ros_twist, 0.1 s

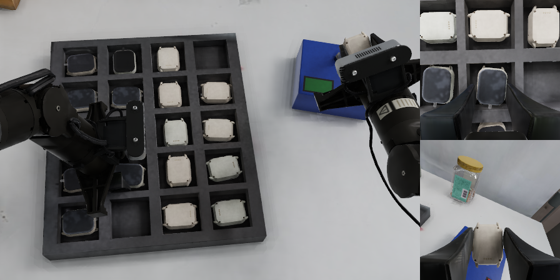R 387 -242 170, 94 10 -31, 21 -91 35, 37. L 245 99 42, 2 -32 -95, -100 -7 0, 39. Camera -10 0 724, 41 -5 -91, -1 -100 5

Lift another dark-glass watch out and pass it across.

right_twist: {linear: {x: 0.000, y: 0.000, z: 0.000}, angular: {x: 0.00, y: 0.00, z: 0.00}}
right_gripper: {position: 0.026}
left_twist: {linear: {x: 0.001, y: -0.004, z: 0.075}, angular: {x: 0.00, y: 0.00, z: 0.00}}
left_gripper: {position: 0.028}
